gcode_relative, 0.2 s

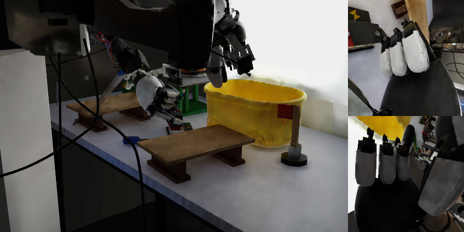R 315 -179 212, -16 31 -94, -88 -48 -1, 40, tips 33 107 75, 35 42 81, 22 77 10, 38 76 -3, 52 74 -17. L 361 46 56, 41 -18 -89, -52 -85 -7, 52, tips 31 -107 76, 32 -29 79, 21 -71 12, 36 -70 -1, 51 -70 -13. Camera -400 -886 438, 60 74 -30, 78 -63 0

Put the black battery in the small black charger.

T1 G91 G1 X0.0 Y0.0 Z0.0 A0.0 B0.0 C0.0 S45.5
T2 G91 G1 X-0.2 Y0.0 Z-6.3 A0.0 B0.2 C-0.4 S7.5
